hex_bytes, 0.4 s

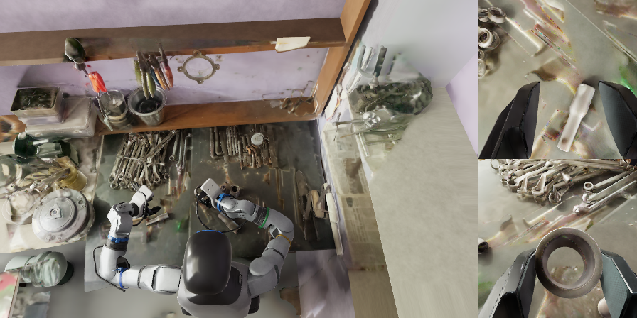R -118 1009 433, -71 43 56, 61 -1 79, 46. L -291 1020 382, 44 75 49, 75 -1 -66, 46. Camera 1119, 2 87 49, 100 -2 0

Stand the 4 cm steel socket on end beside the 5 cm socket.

7E38C57237E57BE7FB9588198158617BD6C2869708
